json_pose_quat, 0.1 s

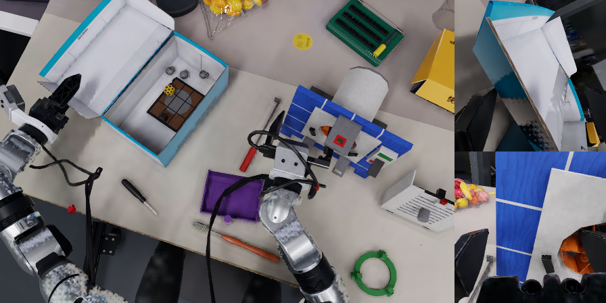R 418 -24 142, 100 6 -4, 6 -98 18, 83. L 329 412 107, 97 -3 -25, 21 -46 86, 74. Camera 140 12 807, 25 11 -96, 39 -92 0
{"right": {"position": [0.418, -0.024, 0.142], "rotation": [0.042, 0.715, 0.084, 0.693], "gripper": 0.083}, "left": {"position": [0.329, 0.412, 0.107], "rotation": [0.327, 0.679, 0.405, 0.517], "gripper": 0.074}}

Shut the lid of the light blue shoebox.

{"right": {"position": [0.415, -0.042, 0.148], "rotation": [0.040, 0.716, 0.082, 0.692]}, "left": {"position": [0.329, 0.409, 0.133], "rotation": [0.270, 0.712, 0.330, 0.558], "gripper": 0.062}}
